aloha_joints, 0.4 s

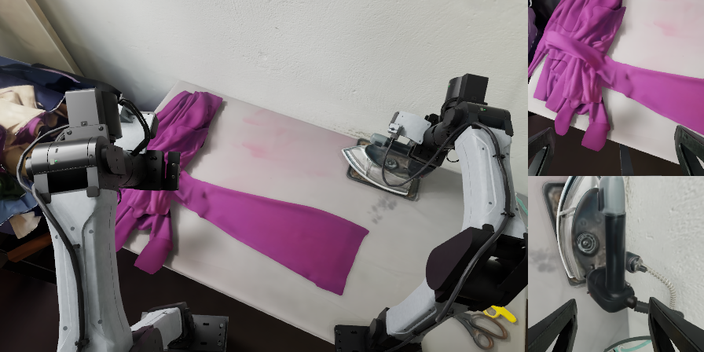R joints -12 105 103 -63 1 -78, 428 -321 215, 41 -10 -91, 82 -39 42, 60. L joints 13 76 98 -85 6 11, 269 274 317, 47 -1 -88, 1 -100 1, 98. Camera -14 50 843, 47 1 -88, 5 -100 2
[0.220, 1.330, 1.714, -1.480, 0.107, 0.189, 1.00, -0.207, 1.833, 1.800, -1.100, 0.010, -1.359, 0.61]

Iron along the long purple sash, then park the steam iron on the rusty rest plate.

done
